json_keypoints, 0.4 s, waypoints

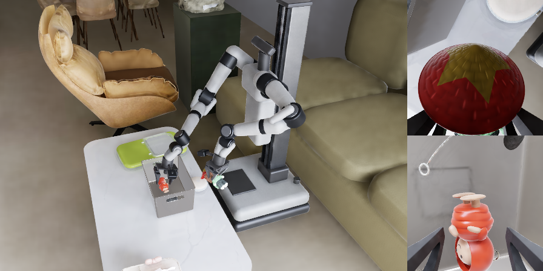R 550 94 46, 28 17 -94, 96 -5 28, 64. L 354 271 158, 23 -1 -97, -84 -51 -19, 50. Camera 870 1480 1294, -30 -77 -56, -93 36 0
{"right": {"points": [515.6, 73.6, 158.9, 509.5, 95.9, 33.9, 589.7, 91.5, 57.2]}, "left": {"points": [326.6, 272.1, 274.6, 324.4, 253.5, 151.1, 383.1, 288.9, 164.4]}}

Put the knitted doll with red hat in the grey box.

{"right": {"points": [515.9, 71.7, 251.0, 509.5, 93.4, 125.9, 590.2, 88.9, 149.2]}, "left": {"points": [326.7, 272.6, 275.9, 339.5, 263.7, 156.0, 364.2, 278.8, 161.1]}}
